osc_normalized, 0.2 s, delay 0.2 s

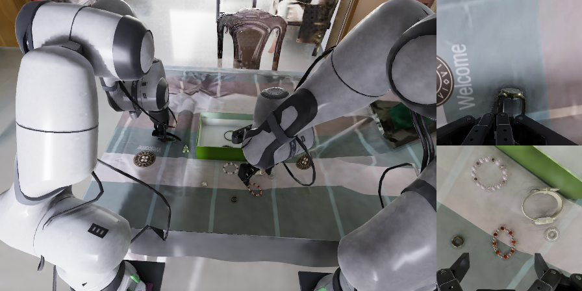R 354 -91 63, 0 0 -100, 56 -83 0, 88. L 568 278 18, 0 0 -100, 99 -17 0, 3. Camera -214 24 800, 70 2 -72, 6 -100 2

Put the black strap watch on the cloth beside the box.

[0.000, 0.002, -0.135, -0.010, -0.006, -0.006, -0.41, -0.001, 0.005, 0.121, 0.000, -0.001, -0.011, 0.32]
